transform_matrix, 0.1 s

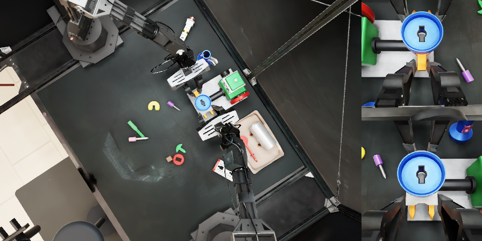R 210 -23 55, 3 57 -82, 100 -5 -1, 45. L 213 55 62, -4 -55 -83, -100 5 1, 16. Camera 92 -31 1059, 2 3 -100, 84 -55 0
right matrix: 0.048 0.999 0.025 0.210 0.823 -0.054 0.566 -0.023 0.567 -0.007 -0.824 0.055; gripper: 0.045
left matrix: -0.031 -0.999 -0.038 0.213 -0.834 0.047 -0.550 0.055 0.551 0.015 -0.834 0.062; gripper: 0.016

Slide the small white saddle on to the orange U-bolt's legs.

right matrix: 0.045 0.999 0.027 0.210 0.822 -0.052 0.568 -0.016 0.568 -0.003 -0.823 0.055; gripper: 0.000
left matrix: -0.032 -0.999 -0.035 0.212 -0.830 0.046 -0.555 0.053 0.556 0.011 -0.831 0.063; gripper: 0.000
